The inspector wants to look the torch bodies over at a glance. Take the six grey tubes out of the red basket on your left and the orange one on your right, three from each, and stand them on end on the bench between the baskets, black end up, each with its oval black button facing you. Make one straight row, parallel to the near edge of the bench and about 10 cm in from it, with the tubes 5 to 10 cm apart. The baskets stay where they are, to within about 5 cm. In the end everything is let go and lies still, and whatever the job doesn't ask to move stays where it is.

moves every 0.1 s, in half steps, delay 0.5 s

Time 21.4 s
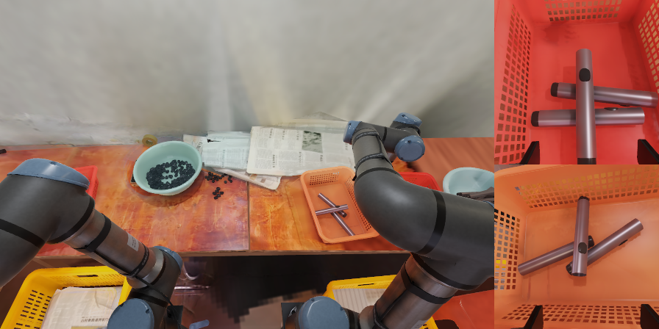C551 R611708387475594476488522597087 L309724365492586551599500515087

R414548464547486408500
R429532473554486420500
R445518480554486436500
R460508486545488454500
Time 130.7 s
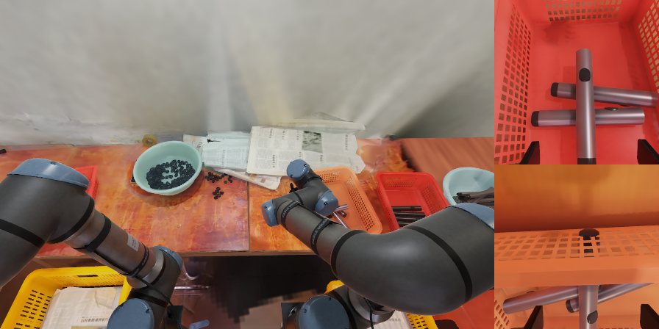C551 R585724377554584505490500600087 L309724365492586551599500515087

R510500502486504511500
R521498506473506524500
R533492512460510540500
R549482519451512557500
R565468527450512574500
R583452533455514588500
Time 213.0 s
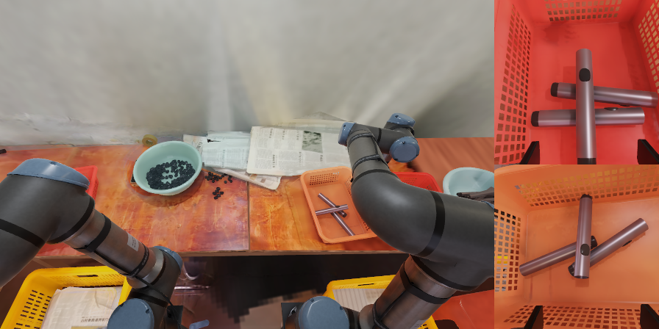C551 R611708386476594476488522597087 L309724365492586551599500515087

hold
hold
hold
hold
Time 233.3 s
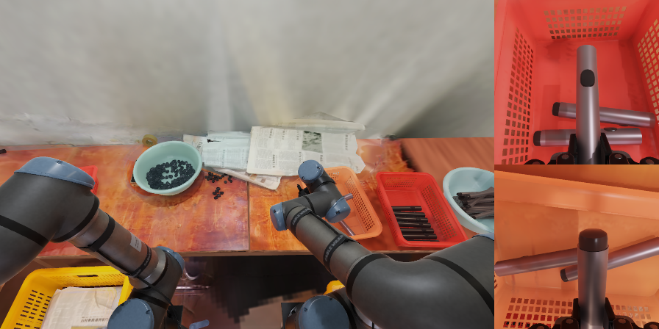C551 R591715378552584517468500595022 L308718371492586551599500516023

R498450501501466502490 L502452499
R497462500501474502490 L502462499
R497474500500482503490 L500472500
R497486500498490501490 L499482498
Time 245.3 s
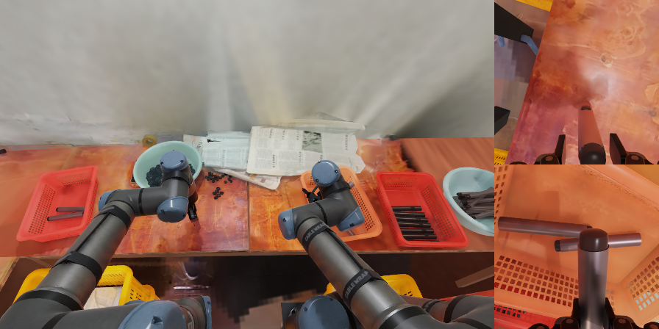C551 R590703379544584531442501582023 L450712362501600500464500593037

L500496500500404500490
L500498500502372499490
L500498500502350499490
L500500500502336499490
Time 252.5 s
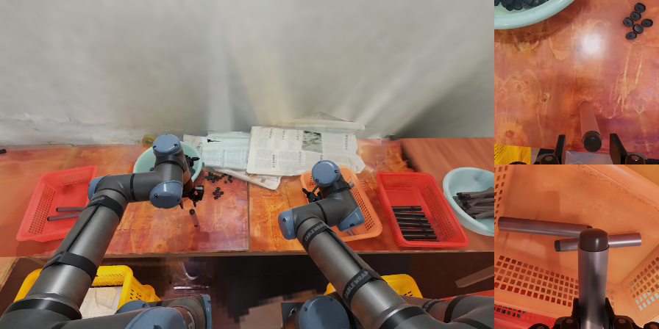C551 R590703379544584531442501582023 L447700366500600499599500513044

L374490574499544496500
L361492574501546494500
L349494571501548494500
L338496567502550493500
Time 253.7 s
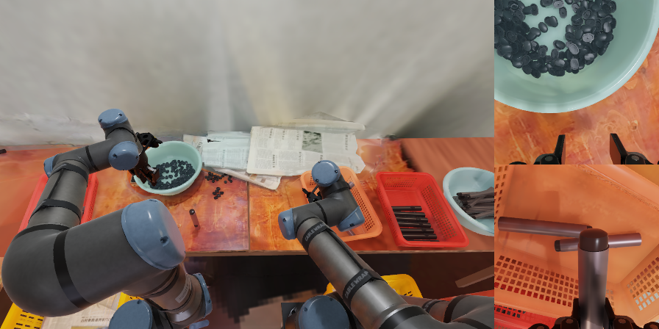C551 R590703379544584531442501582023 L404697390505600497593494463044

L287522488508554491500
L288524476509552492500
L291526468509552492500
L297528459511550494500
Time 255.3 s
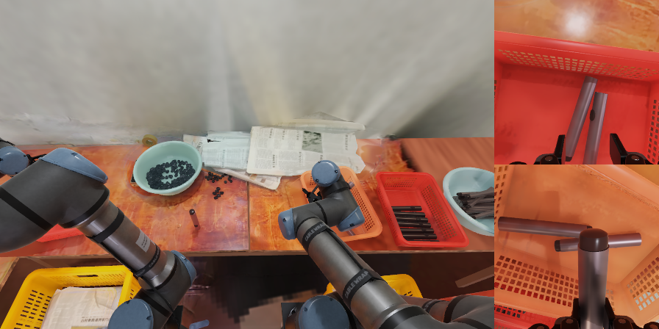C551 R590703379544584531442501582023 L311708381515599501533496406044

L471508480502506499500
L483504488
L489502493
L493502495
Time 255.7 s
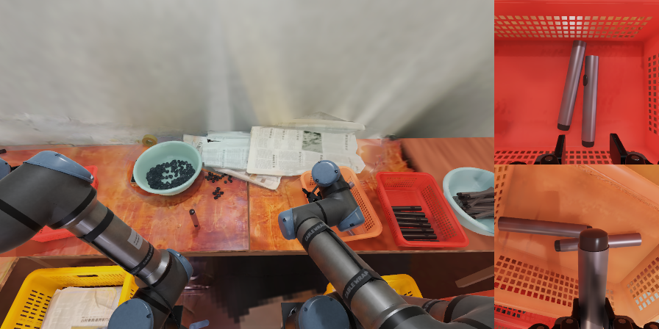C551 R590703379544584531442501582023 L298711373516599502521499402044

L496500495
L497500497
hold
hold
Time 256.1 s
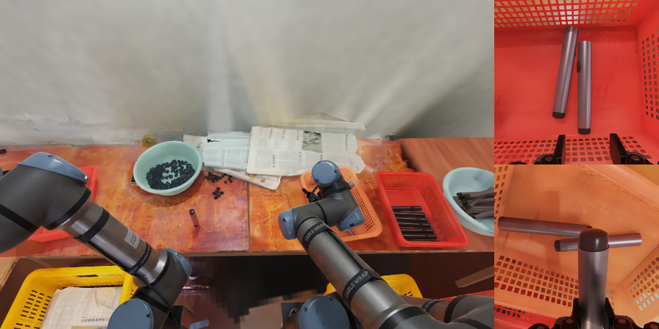C551 R590703379544584531442501582023 L295712372516599503519499402044

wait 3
L504534499
L514596499502502499500
L522628498
L520614499
L517582499
L510548500
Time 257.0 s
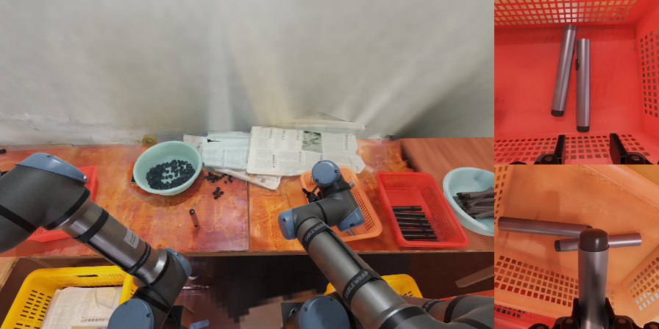C551 R590703379544584531442501582023 L295712371517599503519499402044

L507524499
L506512501
L504506502
L504504502
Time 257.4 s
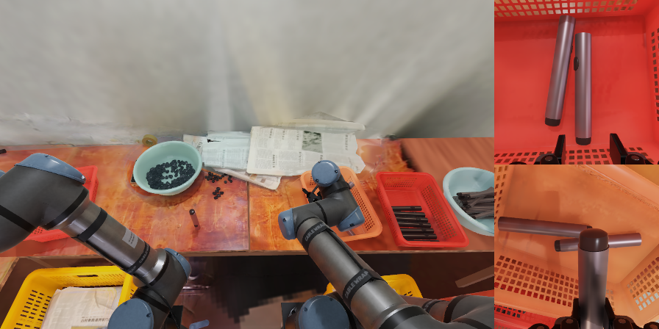C551 R590703379544584531442501582023 L296725371517599503518500402044

hold
hold
hold
hold
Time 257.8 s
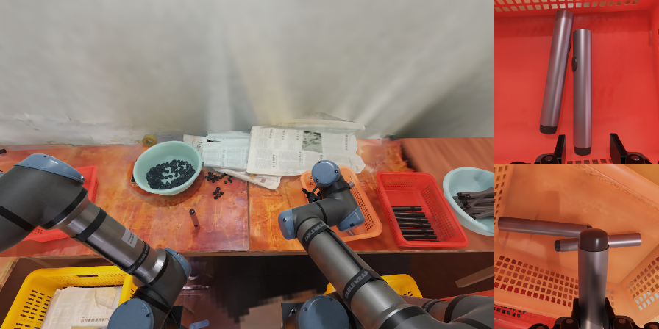C551 R590703379544584531442501582023 L297728370517598503518500402044

hold
R497502503498498501490
R482504507493494501490
R462510513481486502490
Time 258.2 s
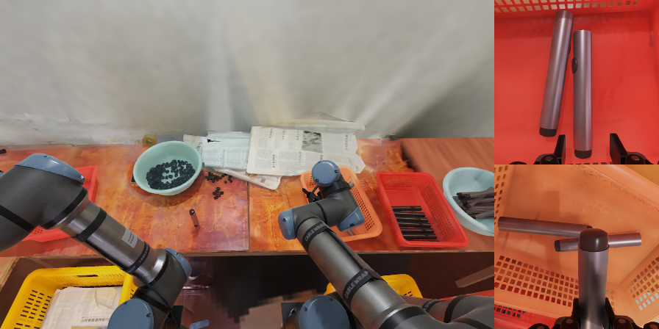C551 R590703379544584531442501582023 L297728371517598503518500402044

R435516519468478505490
R406522524454468507490
R379526526442460508490
R357528523429452511490
R335526515419446514490
R316524505411442518490
R300516492404442521490
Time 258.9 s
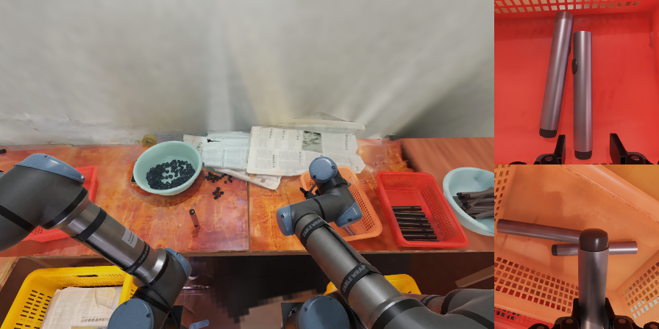C551 R586704380542587526437507577023 L298728371517598503518500402044

R289508478398442523490
R281496464395444526490
R276484452392446528490
R273472442390452530490
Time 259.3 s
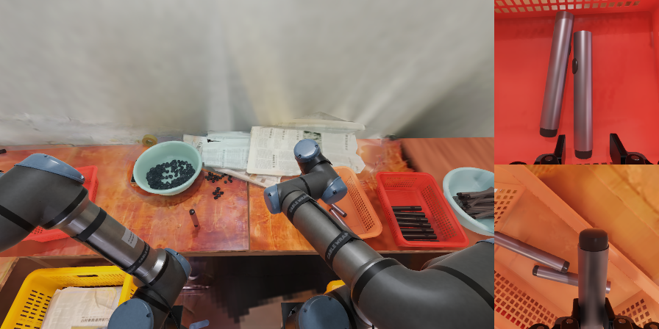C551 R568707383534594506422525558023 L297728371517598503518500402044

R272460435391458531490
R275448432395466529490
R280442431399472528490
R287436433403480527490
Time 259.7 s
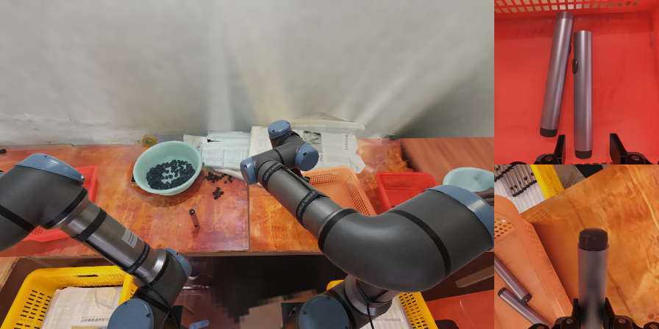C551 R546708381528593478410534528023 L297728371517598503518500402044

R296436436412486525490
R308438441420492521490
R324444447428498519490
R341450453439500516490
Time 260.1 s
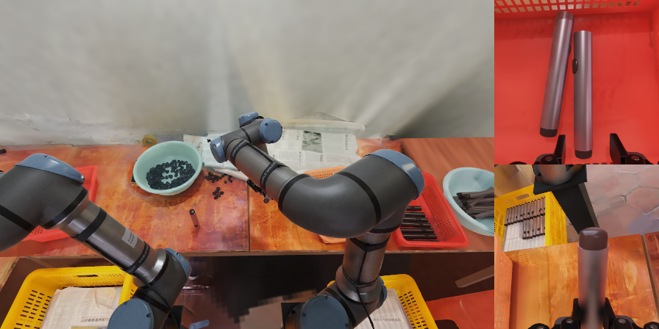C551 R516704373525575439404526493023 L297728371517598503518500402044

R363458461449504513490
R389468471461504509490
R418476479471504505490
R447486486483502504490
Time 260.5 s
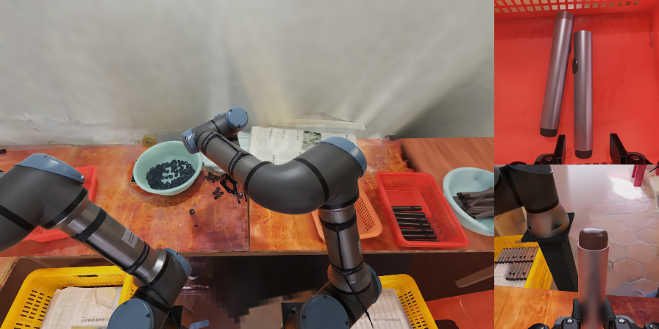C551 R492696365523551417403511480023 L297728371517598503518500402044

R470492491488502502490
R483496495
R490498498
R494500499
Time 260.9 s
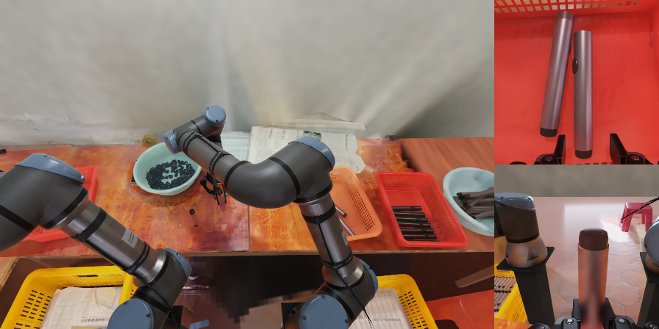C551 R476691361520534408402502480023 L297728371517598503518500402044

hold
hold
hold
hold
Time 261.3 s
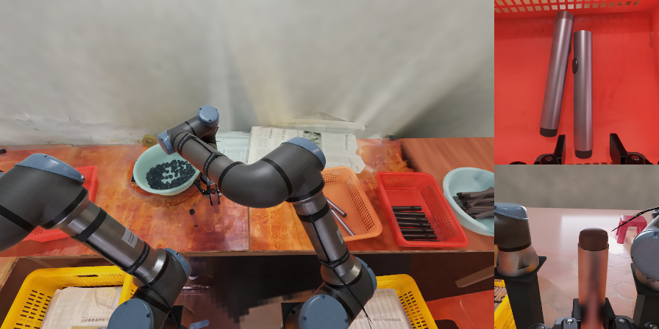C551 R473690360519530407402500480023 L297728371517598503518500402044

hold
hold
R500512500 L502510499500500500490
R500524500 L503522500500500500490
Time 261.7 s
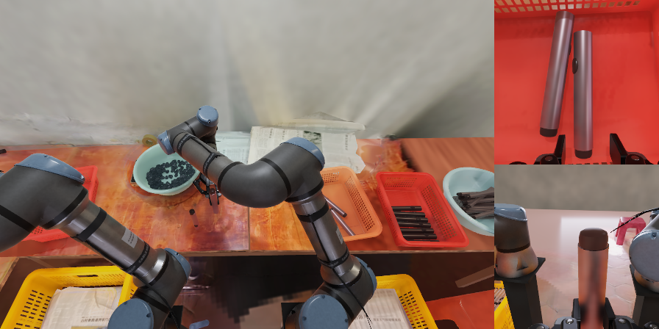C551 R472690360519529406402500481023 L297728371517598503518500402044

R500536500 L506532501500500500490
R502540499 L506538501
R502544499 L507540502
R502546499 L507538502
R502548499 L507536502
R502546499 L507534502
R502546499 L507530502
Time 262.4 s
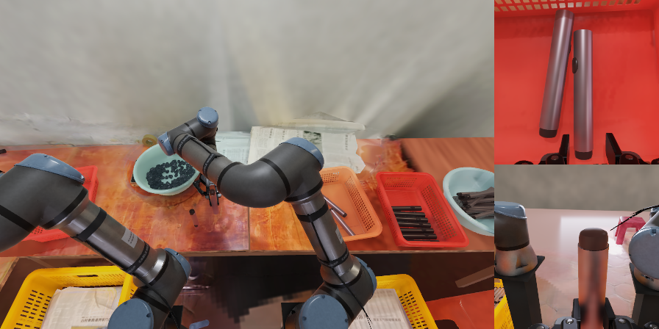C551 R472692360519530406402500481023 L297730371517599503518500402035

R502546499 L507528502
R502548499 L507526502
R502550499 L507524502
R502550499 L507524502
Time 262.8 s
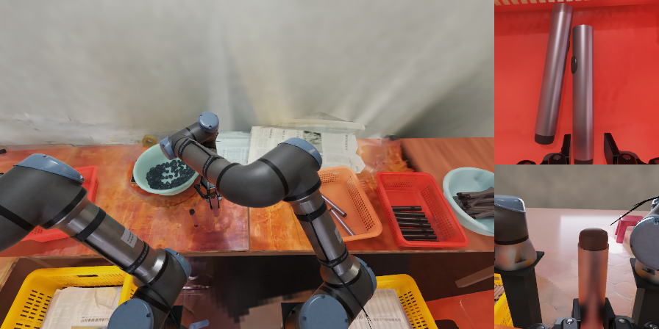C551 R472698360519530406402500481023 L298733371517599503518500402033

R502546499 L507520502
R502544499 L505516506500500497467
R502544499 L503512507500500497467
R502546499 L502510509500500497467
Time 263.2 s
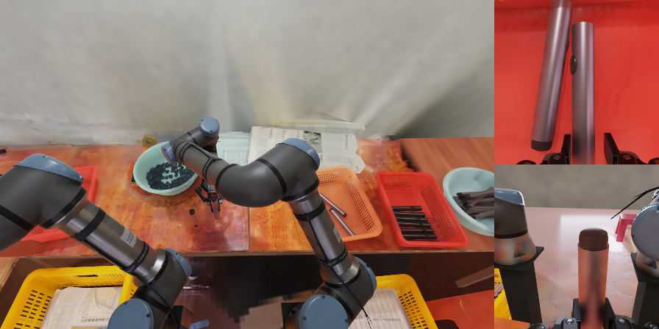C551 R472704360519530406402500481023 L298737371517599503518500402033

R500548500 L501508507
R500548500 L502506506500500500478
R500546500 L501506504500500500478
R502546499 L503502503500500500478
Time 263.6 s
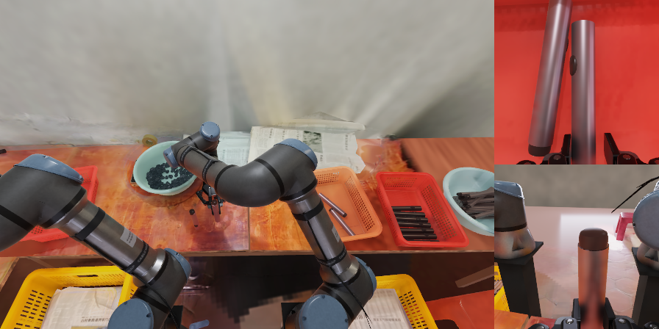C551 R472709360519530406402500481023 L299738371517599503518500402033

R502546499 L503500503
R502548499 L503496503
R502544499 L503496500
R502538499 L503492500
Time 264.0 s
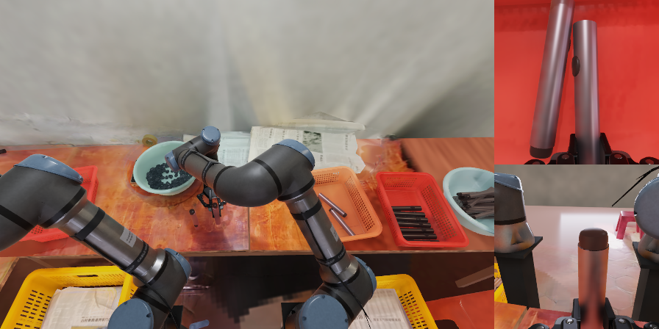C551 R472715360519530406402500481023 L299739371517598503518500402022

R502532499 L500488500
R502526499 L500482500
R502520499 L498478501
R502514499 L498474501
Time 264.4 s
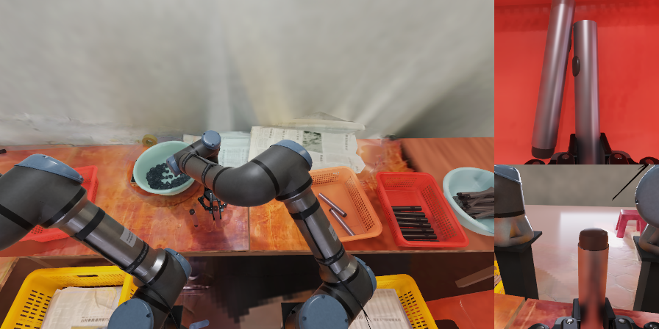C551 R472720360519530406402500481023 L299739372517598503518500402022

R502510499 L498474501
R502506499 L498474501
R502504499 L498474501
R503504500500500500521 L498474501
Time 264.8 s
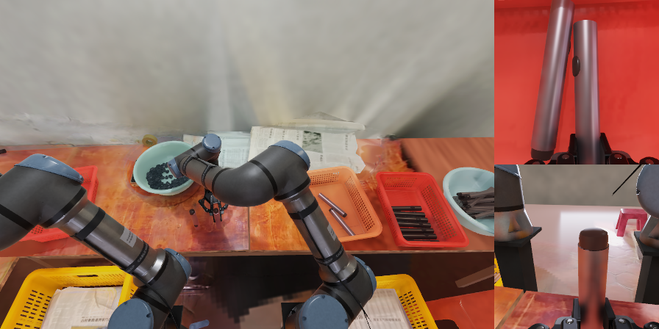C551 R472724360519530406402500481023 L299738372518598503518500402022

R503504500500500500521 L498474501
R503504500500500500521 L500474500
R503504500500500500521 L500474500
R503498500517500502519 L500474500
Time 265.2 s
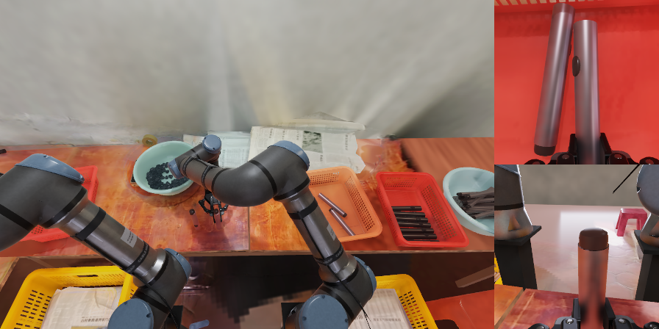C551 R472725360519530406402500481023 L299736372518598503518500402022

R501488502533500506500 L498474501500498500490
R501482502549500509500 L498474501
R501476504557498510500 L498474501500494500490
R501476504561498512500 L498472501500492500490
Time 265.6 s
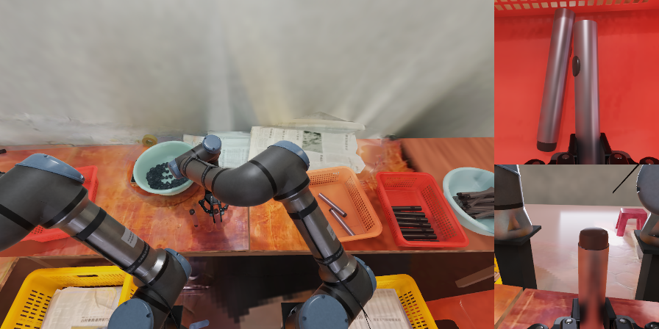C551 R472725360518530406402500481041 L299733372518598503518500402022

R501474504564500512500 L498472501500488500490
R499474506565500514500 L498472501501486502490
R499474506565500514500 L497474500501484502490
R499474506565500514500 L499474498501484502490
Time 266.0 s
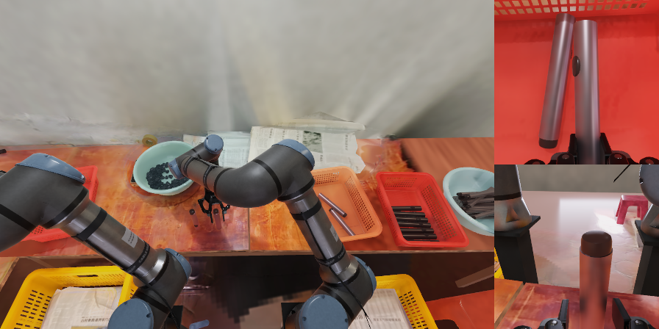C551 R472724360518540410402500481043 L299731372518598503519500402022

R499474506567500513500 L499474498500484500490
R499474506567500513500 L500476497500484500490
R501472507567500513500 L500476497500484500490
R501472507567500513500 L499474498500484500490
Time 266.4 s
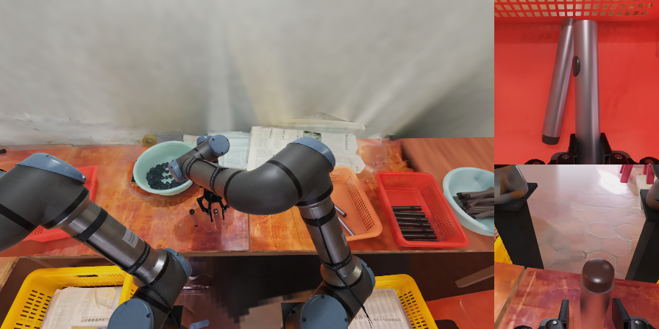C551 R472722360515563424402500481043 L299728372518598504523500403022

R501472507565500514500 L499474498500484500490
R501472507565500514500 L499474498500484500490
R499470508565500514500 L497474500500484500490
R499470508565500514500 L497474500501484502490
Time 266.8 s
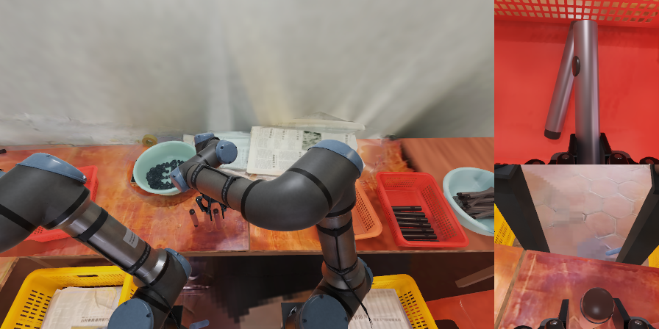C551 R472719361512582444402500480043 L299726372518598505529500404022

R499470508565500514500 L497474500501484502490
R499476506550500511500 L497474500501484502490
R501482504535502508500 L499476498500486500490
R500488503521502504500 L499480498500488500490
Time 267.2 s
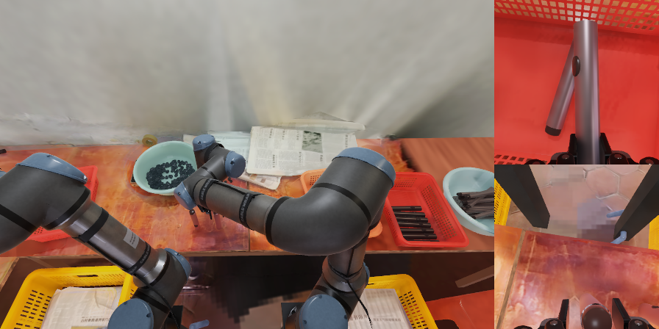C551 R472716362506596471402500480043 L300723372517598506536499407022

R501492502511500501460 L500482497500488500490
R501494502506500501460 L497482497498490501490
R501496502503500500460 L497482497500490503490
L497484497500492500490
